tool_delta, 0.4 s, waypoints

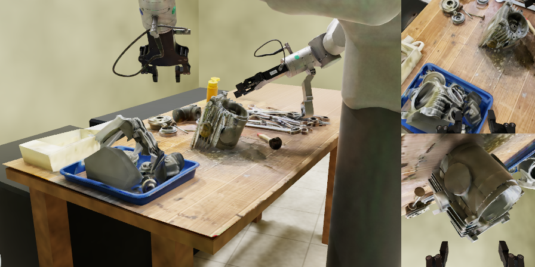R 108 228 1133, -90 40 -17, -2 -43 -90, 69. L -66 132 814, 1 74 67, 100 1 -3, 36. Camera 373, 0 30 96, 100 0 0

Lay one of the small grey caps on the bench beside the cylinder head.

R496471502512480563501 L497494494500500497500
